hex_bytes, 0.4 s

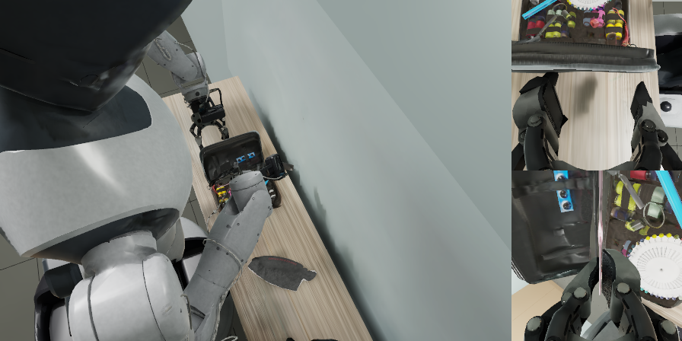R -49 900 457, -16 80 58, 35 60 -72, 2. L -126 893 569, 32 57 -75, -92 0 -39, 69. Camera 982, 0 88 48, 100 0 0

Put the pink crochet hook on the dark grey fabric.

818A576497AB8C5978FFF7338027EB80D7ED7F06DD
